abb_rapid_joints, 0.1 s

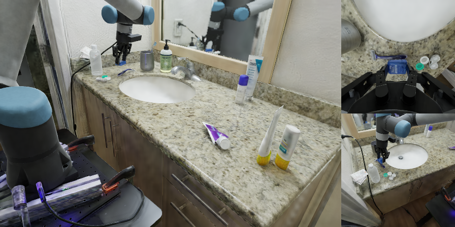R joints -158 -56 78 -114 -77 96, 585 445 83, -6 22 -97, -96 -28 -1, 47. Camera -93 -545 379, 66 59 -47, 68 -73 3
MoveAbsJ [-157.7,-55.6,77.9,-114.0,-76.9,96.1], vmax, fine, tool0;
g_MoveTo 47.0;

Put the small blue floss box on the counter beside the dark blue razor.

MoveAbsJ [-155.1,-54.6,77.7,-115.5,-76.0,100.4], vmax, fine, tool0;
g_MoveTo 6.8;
